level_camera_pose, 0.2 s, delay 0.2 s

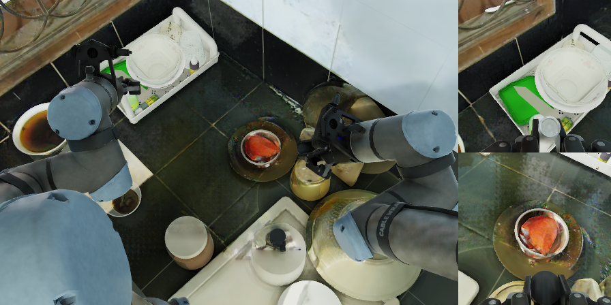R 103 775 435, -54 76 36, 34 -19 92, 30. L -313 672 574, -11 65 75, 99 13 3, 19. Camera 887, -8 87 49, 100 9 0
R526694359446576536534481592030 L422668393489565575599513503019

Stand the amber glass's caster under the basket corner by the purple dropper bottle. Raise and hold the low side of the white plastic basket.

R509697385460582541478447582000 L415659401497575566600499505000
